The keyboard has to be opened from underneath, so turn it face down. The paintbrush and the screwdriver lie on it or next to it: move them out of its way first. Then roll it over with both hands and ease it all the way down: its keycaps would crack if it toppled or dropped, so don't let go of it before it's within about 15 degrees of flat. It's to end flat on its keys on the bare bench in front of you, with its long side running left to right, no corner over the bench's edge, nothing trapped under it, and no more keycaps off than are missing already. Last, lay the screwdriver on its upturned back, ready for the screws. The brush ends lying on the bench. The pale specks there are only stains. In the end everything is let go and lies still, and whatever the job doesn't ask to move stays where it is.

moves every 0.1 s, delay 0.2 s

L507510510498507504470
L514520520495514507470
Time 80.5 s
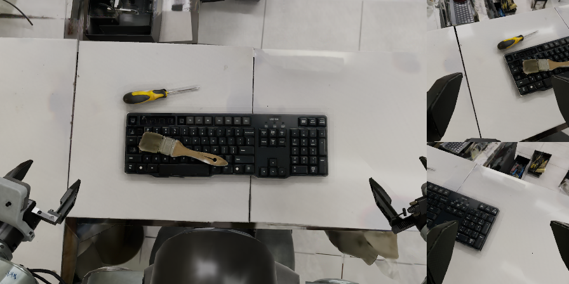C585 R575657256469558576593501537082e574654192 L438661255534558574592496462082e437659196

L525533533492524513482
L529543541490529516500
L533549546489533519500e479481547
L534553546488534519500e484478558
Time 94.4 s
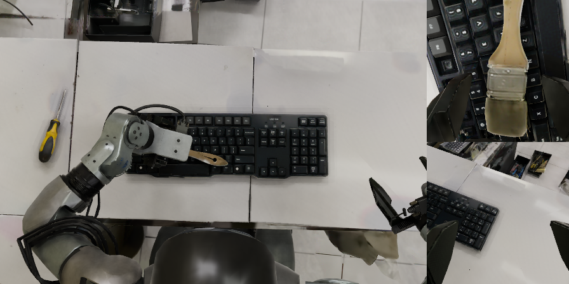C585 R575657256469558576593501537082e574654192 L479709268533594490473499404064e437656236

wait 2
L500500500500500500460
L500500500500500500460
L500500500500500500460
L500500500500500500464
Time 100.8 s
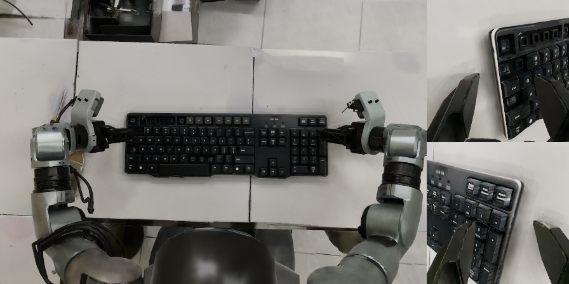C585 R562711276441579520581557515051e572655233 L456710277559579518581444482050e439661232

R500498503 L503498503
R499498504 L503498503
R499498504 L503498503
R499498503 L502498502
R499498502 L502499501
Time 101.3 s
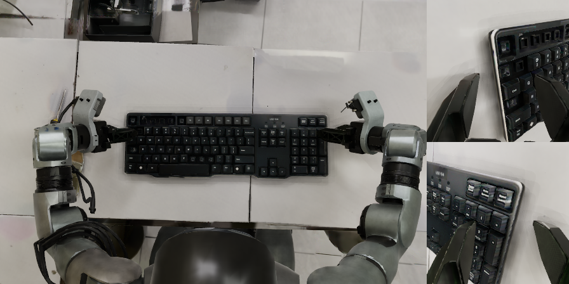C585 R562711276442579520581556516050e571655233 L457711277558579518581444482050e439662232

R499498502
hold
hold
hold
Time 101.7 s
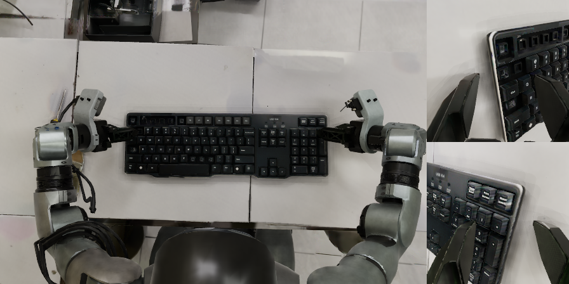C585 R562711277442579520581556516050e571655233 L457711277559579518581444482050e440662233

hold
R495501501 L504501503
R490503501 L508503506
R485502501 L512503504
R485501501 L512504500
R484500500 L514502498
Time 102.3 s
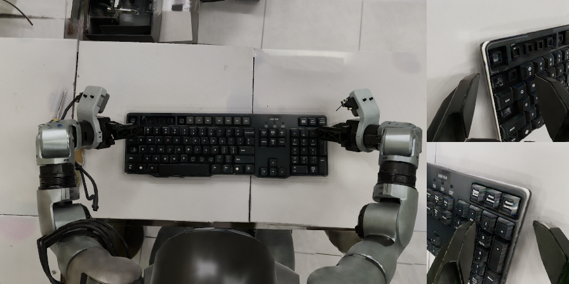C585 R559711277442579520582555517050e571656233 L460711279559578519581444481050e441662233

R482500500 L518500497
R481498502501500504500 L519497498501502497500
R481495503503499506500 L518495499502502496500
R480491503506498507500 L518489499505503494500
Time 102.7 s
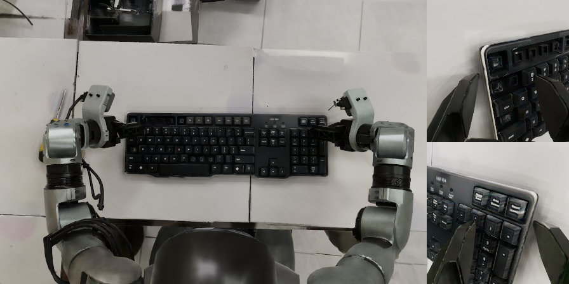C585 R559711277447582521585551516050e570657232 L460712280554582520584449483051e442664233

R479486503510498507500 L519484499508503493500
R480479507514498507500 L519479503513503492500
R480474512517497507500 L519475508516503491500
R480471519521496508500 L519472514519504491500
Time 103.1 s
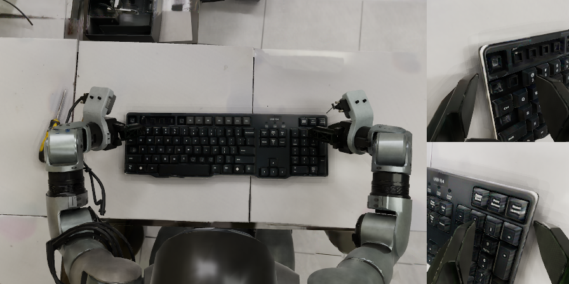C585 R558710277450582527586547518051e571659228 L460710280551582527586453479052e443666230

R481471522522496508500 L519472517521505491500e498503490
R481471526524496507500 L519472520523505491500e499503490
R482471528525495507500 L520472521524506491500
R482471529527495506500 L520471524525506491500
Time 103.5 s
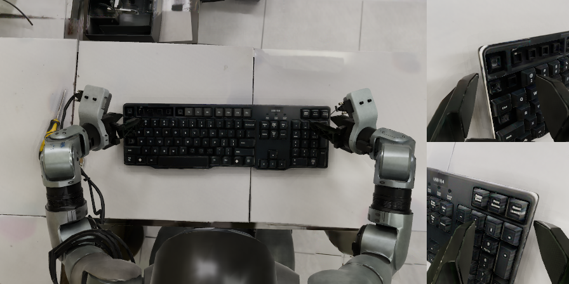C585 R558703283450575544587541528051e570661223 L460704285551574544586459470052e443667226

R483472528527494506500 L520473523525506491500
R484473526527494505500 L520475520525506492500
R483475523526494505500 L519477517525507493500
R484478518525494505500 L518478513524507494500
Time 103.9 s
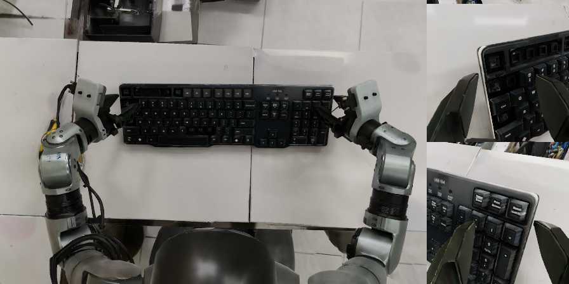C585 R558696293450559563587531539052e568663222 L460696294551559563586468460052e444668223

R485478514526493505500 L517479509525508494500
R487481505526493504500 L515481501525508494500
R487484497526493503500 L513484494525508495500
R488485489525493502500 L512486487524507496500
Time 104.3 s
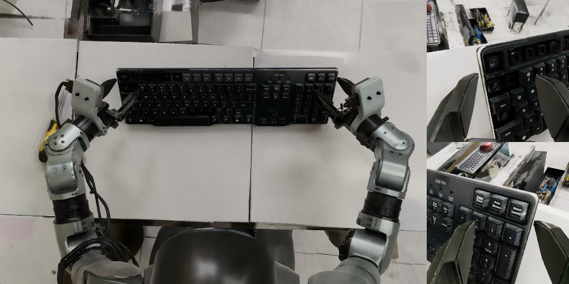C585 R558692298449540576586520547052e566666220 L460692299552539576585480452052e447671219

R489487484524494502500 L510487483524507497500
R489489488517494502500 L511489487517507498500
R489492494509495502500 L512492492509506499500
R489493498504495502500 L512494496504506499500
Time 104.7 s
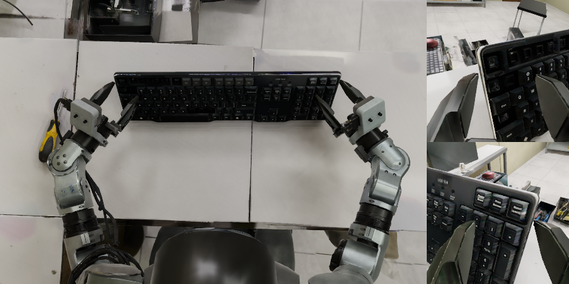C585 R558690294447521583585508552052e563668216 L460689295554519582584491447052e450673214

R489494498503495503500 L512496496502505499500
R489494498503495503500 L512496496502506499500
R489494498503496503500 L512497496502506499500
R489496499502496502500 L512497496501505499500
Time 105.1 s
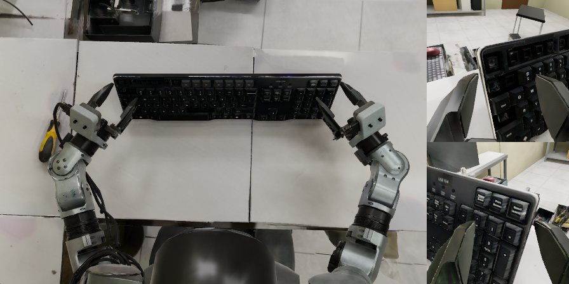C585 R558689294447519583585507553052e562668215 L460689295554518582584492446052e450673213

R489496499502496502500 L512498496501505498500
R489497499502496501500 L511498496501505498500
R489497499502496501500 L511498497501505498500
R489497499501496501500 L512498497501505498500
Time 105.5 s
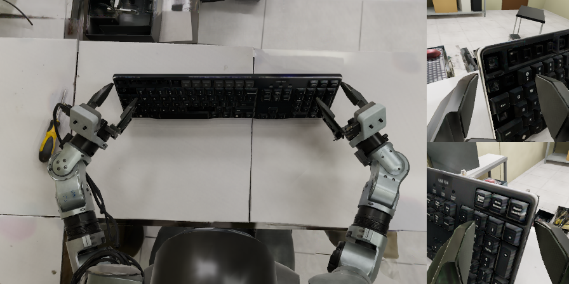C585 R558689294447518583585507553052e562668215 L460688295554517582584493446052e450673213

R489497499501496502500 L512498497501505498500
R489497499501495502500 L512498497501505498500
R489497498501495502500 L511498497501505499500
R489498498501495502500 L511498497501505499500
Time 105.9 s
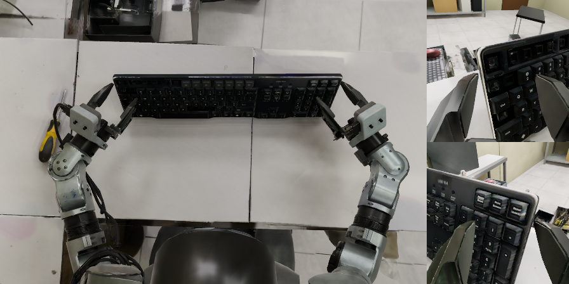C585 R558688294447518583585507552052e562668214 L460689294554517582584493446052e450673212

R489497498501496502500 L512498497500505499500
R486495490505494497500 L514494488505506503500
R483492481509493491500 L517491479509508508500
R483494476514492484500 L516493474515509514500
R484498476517490480500 L515496474518511518500
R485502474520488476500 L513500473522512522500
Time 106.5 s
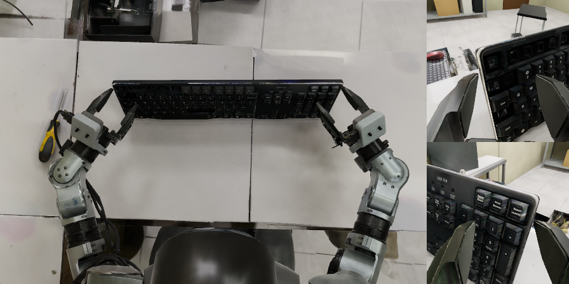C585 R558688290448517584585496553052e562669211 L460688290553518583584505445052e451673208

R486505471522487473500 L513504470524513525500
R486509468524487470500 L512508467526514528500
R487511467525487468500 L512510465527514530500
R485511462515486478500 L512509462517514520500
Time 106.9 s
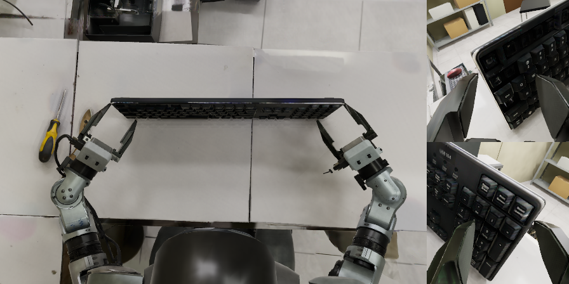C585 R559689282448513584575459552052e562669206 L459689282554513583574540446052e452673202

R483510458504486489500 L513509457506514510500
R482510454488486497500 L514508453489515504500
R482511452477486501500 L514507452479515501500
R481512456469487504500 L515508456471513498500
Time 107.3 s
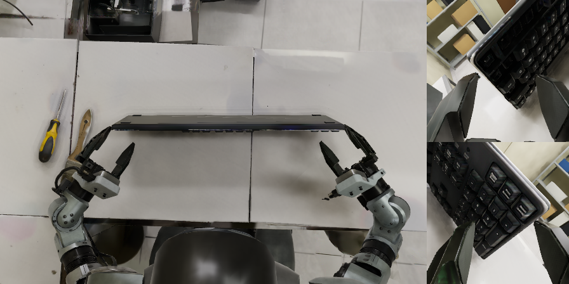C585 R560691271445513582562441551052e563667204 L458692271557514581562558446052e451671198

R481512461467489506500 L515509460468510496500
R481514467468491507500 L515511466468508495500
R481517470468492507500 L515513470468508495500e493486490
R482519475472493507500 L515515475472508495500e495493497
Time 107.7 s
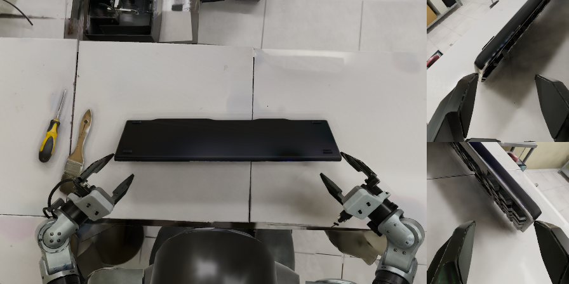C585 R560696257439542567560468574052e567661190 L458697256562543566558531425052e447663188

R483521477475493506500 L515517476476507495500
R483521480482494506500 L515517479483507495500
R484520482487494505500 L516518480487507495500
R485520483492494504500 L515518482492508496500
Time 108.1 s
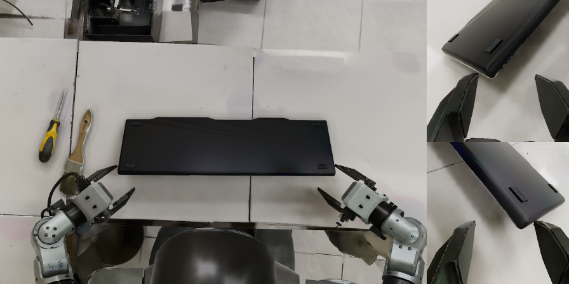C585 R559703251437557553560492579052e569658189 L458703251563557552560507420052e445660186

R486520483495493504500 L514517484495508496500
R487516485497493504500 L513513486498508496500
R488514487498494504500 L513511487499507495500
R489513488498495503500 L512510488499506496500
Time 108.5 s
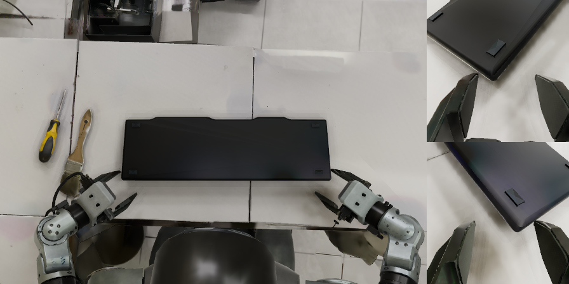C585 R560709250436560549560497580052e569659191 L457709249564561548558502419052e445661188

R490513488498495503500 L511510488499506496500
R490511489499495503500 L511508489499506496500
R490509489498495503500 L510506490499505496500
R489506490498496503500 L511503491499505497500
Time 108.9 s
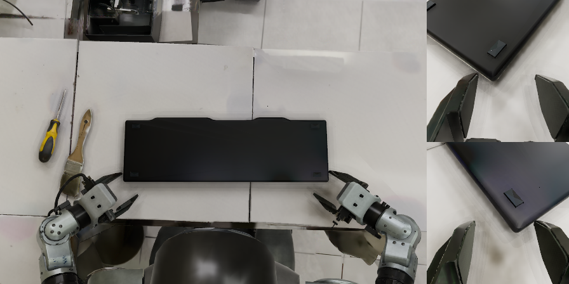C585 R560712249436559548559498581052e569661193 L457712248565560547557502418052e445663189

R489504490498496502500 L511502491499505497500
R489503490498496502500 L511501491499505497500
R489503490498496502500 L511501491499504497500
R489502491499496503500 L511500491499504497500
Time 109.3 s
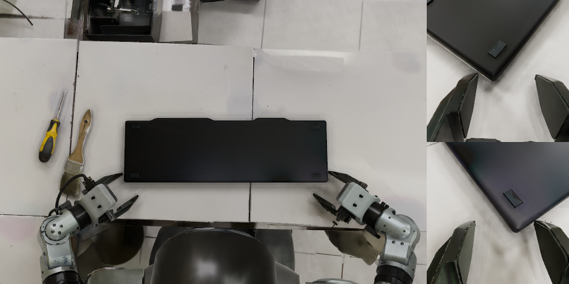C585 R560713249435559548558498581052e568661194 L457714248566559547557502418052e445663190

R489502491499496503500 L512500492499505497500
R489502491499496503500 L511500492499505497500
R489503491498496502500 L511500492499504497500
R489502491498496502500 L511500491499504497500
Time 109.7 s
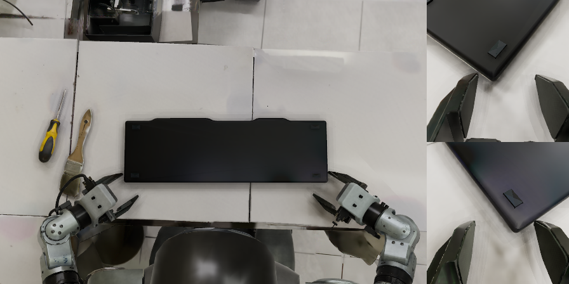C585 R560713249435559548558498581052e568661194 L457714248566559547557502418052e445663190

R489502491498496503500 L511500492499504497500
R489502491498496503500 L511499492499505497500
R489502491499496503500 L511499492499505497500
R489502491498496502500 L512499492499504497500
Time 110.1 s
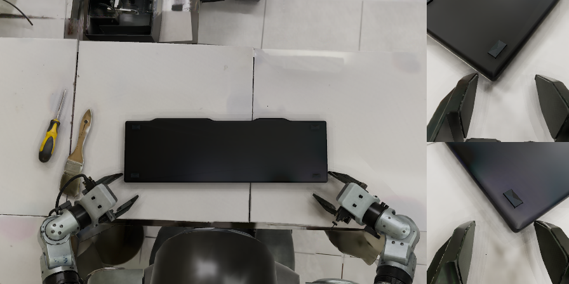C585 R560713249435559548558498581052e568661194 L457714248566560547557502418052e445663190

R497501492498496502500 L505498494499504497500
R504500494498496503500 L497497496499504497500
R509496495499497503500 L492494498499504496500
R513492497 L487490501500502497500
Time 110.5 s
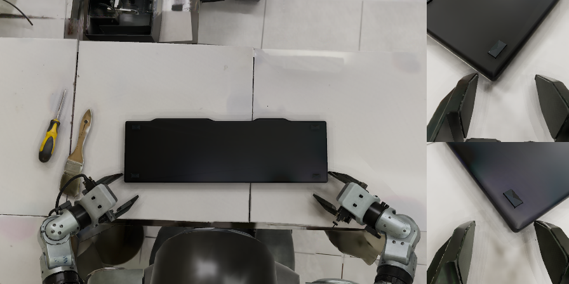C585 R560713248434559546557499582052e569661195 L457714248566560545556501417052e445663190

R517478499 L484477503
R521466503499503500500 L480467505
R522455506500503500500 L474468511497492502500
R520450508500503500500e521468488 L469474517495488503500
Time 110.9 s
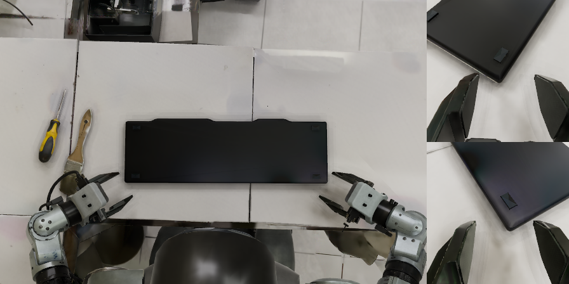C585 R563707248430558542552501585051e572658196 L454707249571557541550500414051e441661193

R517455507500504500500e520467491 L457487525489478507500
R514461506500504501500 L448497531485469510500
R509477506501505502500 L441503535482464513500
R508488504501504501500 L438505535482463513500
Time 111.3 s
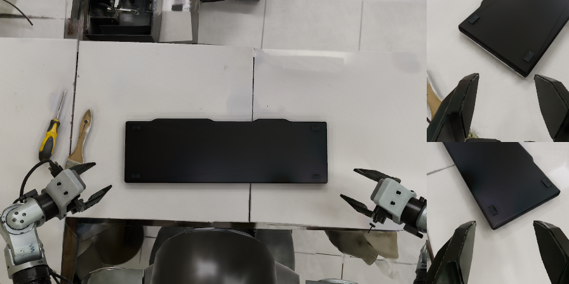C585 R568692250430558541551501586051e578650193 L442700257558566548566497425051e435657195

R507496501501504500500 L438506532482463513500
R507498500500504499500e504490499 L439508528481464512500
R507499500500504499500e505489499 L450509518483470510500
R506500500500503499500 L458510508485476508500
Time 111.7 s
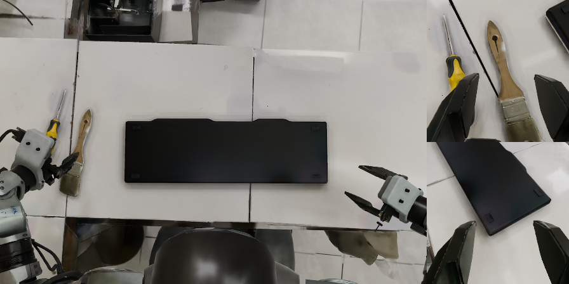C585 R569689251430557542552501585051e579647193 L423700272528581552590497456051e431655207

R505500501 L472509498490486506500
R504500500 L480505495494492505500
R503500500 L487503493497496504500
L489500496498497503500
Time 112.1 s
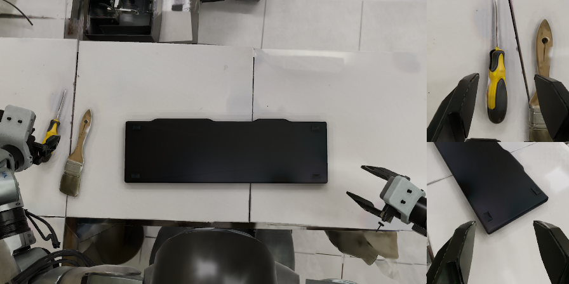C585 R570689251431557544554501584051e580646193 L416703275517587546596496473051e429654216

L490500496499497503500
L490500496499497503500
L492499498499498503500
L495498500
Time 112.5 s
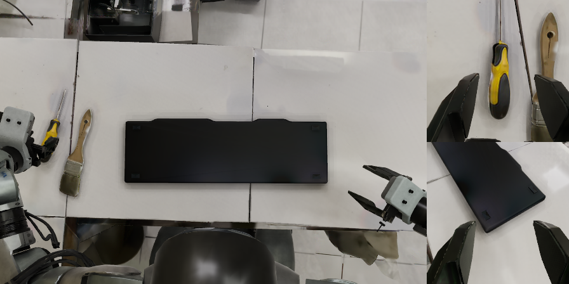C585 R570689251431558544554500584051e580645193 L414703274514588545597497475051e429653216

L497499500
hold
hold
hold
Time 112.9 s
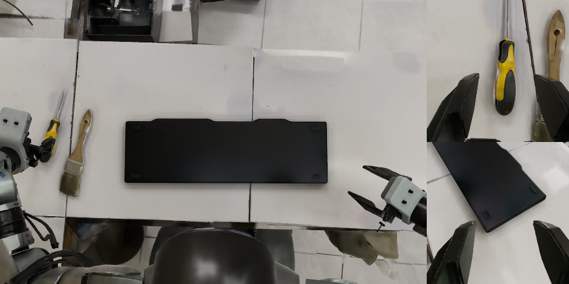C585 R570689251431558544554500584051e580645193 L413703274513589545597499476051e429653216

hold
L500510499500500500508
L501519499500500500508
L502523500501500500505
L502522500
L501520501
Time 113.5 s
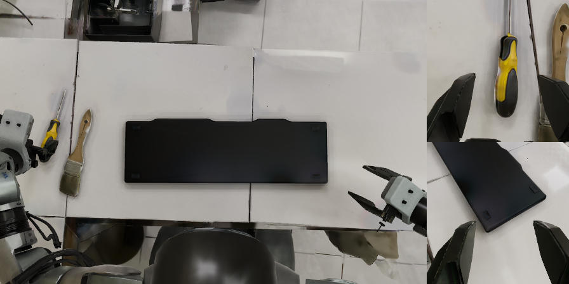C585 R570689251431558544554500584051e580645193 L413708273512589544597499476058e430655216

L501519501
L502513500
L502507500
L502502501
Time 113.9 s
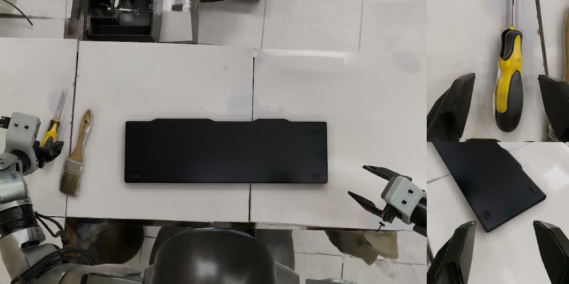C585 R570689251431558544554500584051e580645193 L413713273511589545597499477058e432657217

L503501501
L503501501
L503501501
L503501501
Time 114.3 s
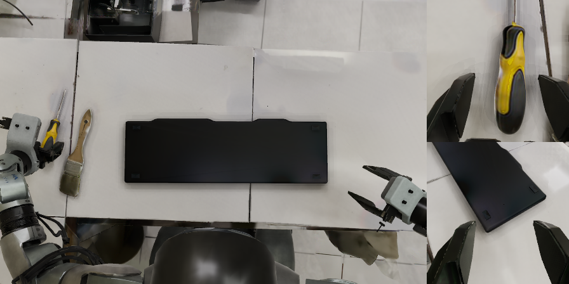C585 R570689251431558544554500584051e580645193 L413714273511589545597499477058e432658217

L502500501
hold
hold
hold
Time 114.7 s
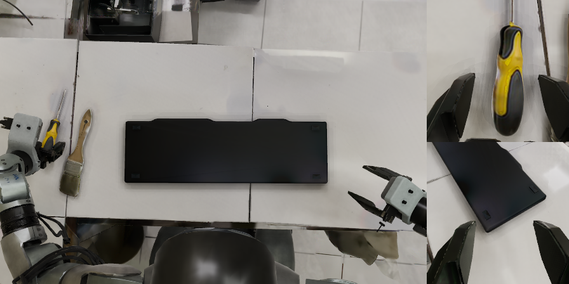C585 R570689251431558544554500584051e580645193 L413714273512589545597499476058e432658217

L501500501500501499460
L501500500500500499460
L500500499499500500460
L499500499499500500475
L499500499499500500476
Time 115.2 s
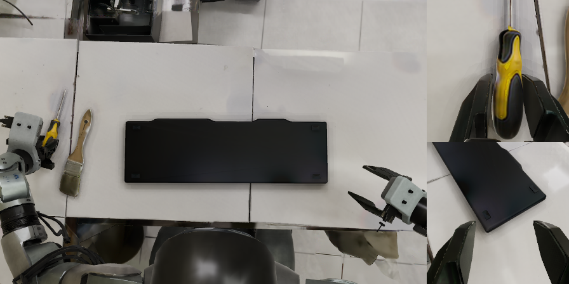C585 R570689251431558544554500584051e580645193 L414714274513588545597499475025e432658218

L498500499500500500476
L498500499500500500476
hold
hold
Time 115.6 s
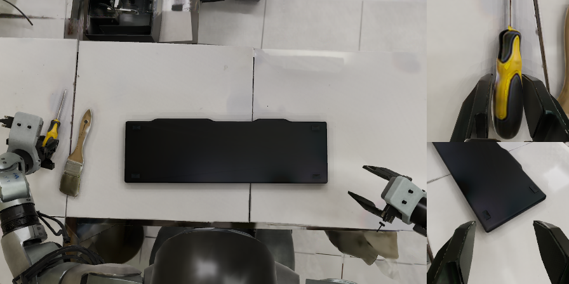C585 R570689251431558544554500584051e580645193 L414714274513588545597498475025e432658218

hold
hold
L500484500
L500467500
L513458500501503500490
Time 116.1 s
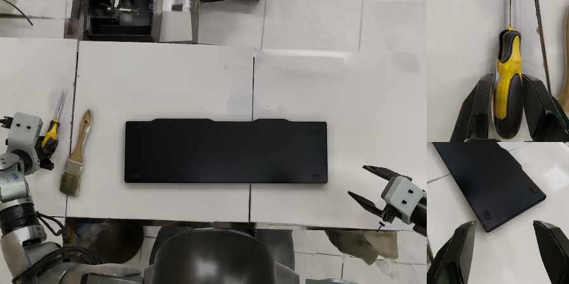C585 R570689251431558544554500584051e580645193 L413713273512589544597499476025e431657217

L526457503502506499490
L548471500502517498490
L561484497502527498490
L574493493502534498490
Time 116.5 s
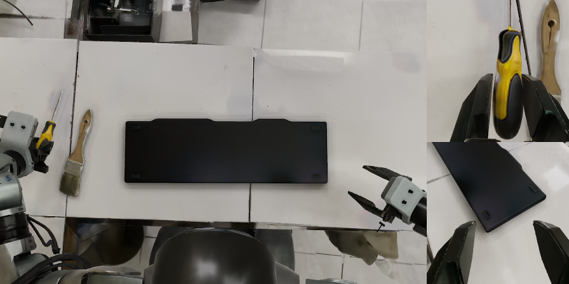C585 R570689251431558544554500584051e580645193 L417702272513590542596500471025e429653213

L580496492501536498490
L584497490501537498490
L583498488500536498490
L582500486500536499490
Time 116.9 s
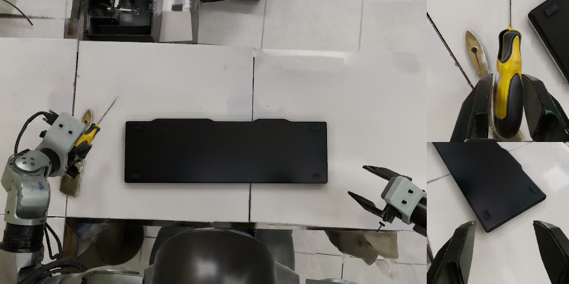C585 R570689251431558544554500584051e580645193 L444699270531589534574499433025e429653213

L580500485500536500490
L573502483499535500490
L566505482498534501490
L551513484498524500490
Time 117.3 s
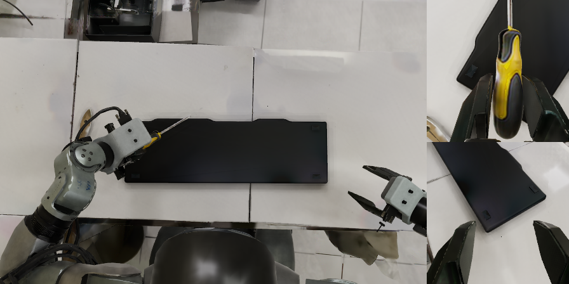C585 R570689251431558544554500584051e580645193 L472697269544588520539501408025e431655222

L538520486498515501490
L521525490498507500490
L509523498
L504519501
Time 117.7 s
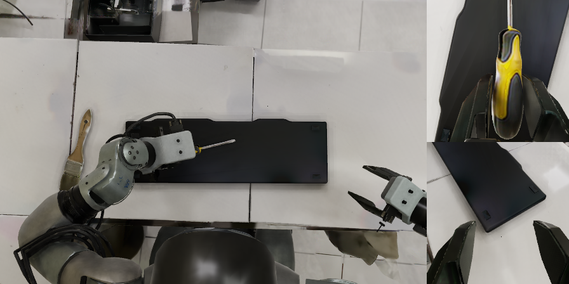C585 R570689251431558544554500584051e580645193 L487703264546588506518498402025e436658230

L505513502
L506506502
L505501501
L506499501
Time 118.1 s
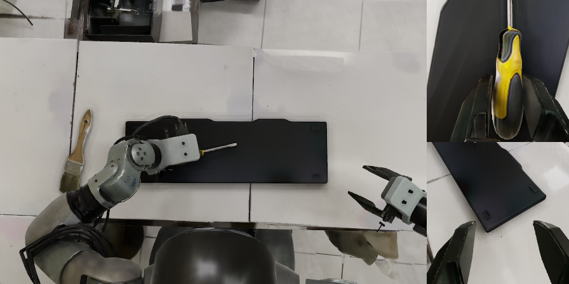C585 R570689251431558544554500584051e580645193 L486708264546589506518497402025e437660230

L505498501
L505498501
L505498501
L504498501
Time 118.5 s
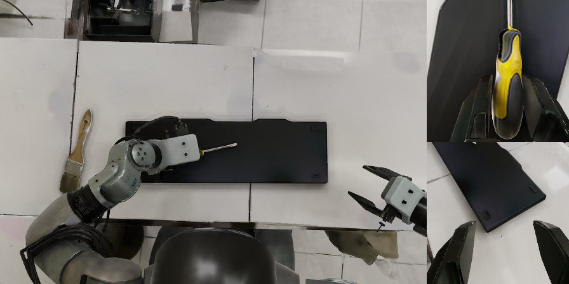C585 R570689251431558544554500584051e580645193 L487709264546589506517498402025e437660230

L503498501
L502499501
L502499501
hold
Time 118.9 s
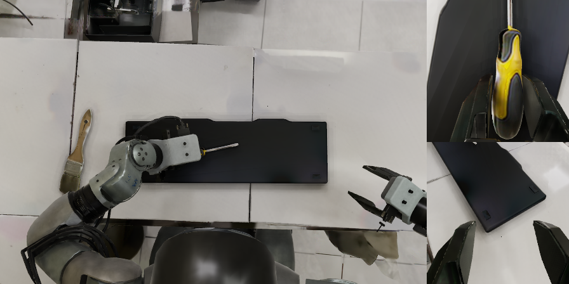C585 R570689251431558544554500584051e580645193 L487709264547588506517498401025e437660230

hold
hold
hold
L500500500500499500532
L500500500500500500532
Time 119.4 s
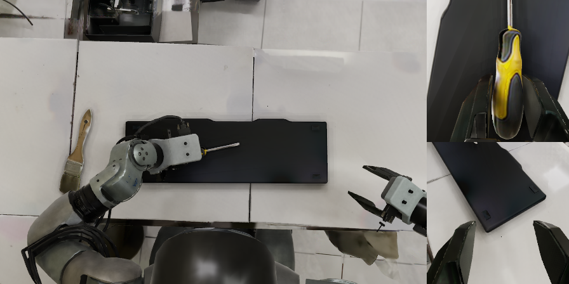C585 R570689251431558544554500584051e580645193 L488708264547588507517499401025e437660230

L499500500500500501526
L499501500500499501507
hold
hold
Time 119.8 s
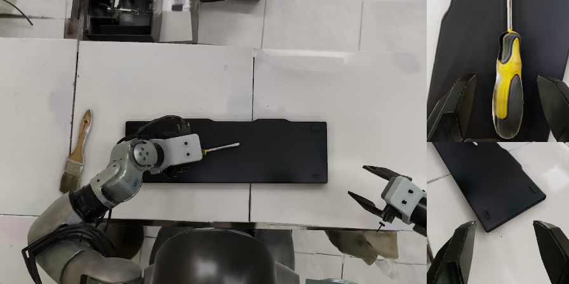C585 R570689251431558544554500584051e580645193 L488708264547588507517499401056e437661230

hold
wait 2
L500484499
L500468499
L489457500
